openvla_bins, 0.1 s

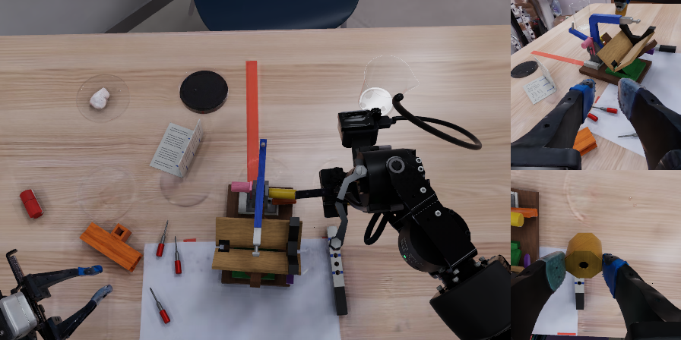R 132 36 733, -1 14 99, 100 -9 3, 29. L -191 137 654, 86 -44 27, 49 86 -15, 19. Camera 814, 0 -33 -94

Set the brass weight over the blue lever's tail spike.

118 122 126 131 128 132 47 128 128 128 128 128 128 52
